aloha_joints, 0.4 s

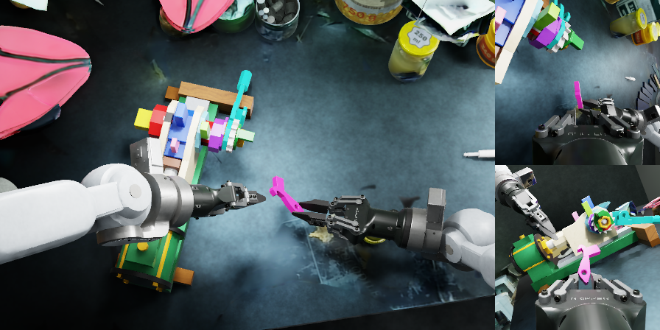R joints -60 33 -26 83 69 20 -46, 369 -127 72, 43 90 -11, 78 -43 -46, 20. L joints -36 -55 110 -108 -159 11 -1, 383 -51 154, 5 -68 -73, -11 -73 67, 23. Camera 91 33 1278, 30 -7 -95, -23 -97 0
[-0.632, -0.961, 1.926, -1.889, -2.782, 0.200, -0.025, 0.22, -1.040, 0.577, -0.460, 1.444, 1.200, 0.350, -0.797, 0.20]

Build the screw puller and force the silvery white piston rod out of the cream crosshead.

[-0.454, -0.952, 1.803, -1.791, -2.830, 0.136, -0.059, 0.21, -1.040, 0.577, -0.460, 1.444, 1.200, 0.350, -0.797, 0.00]
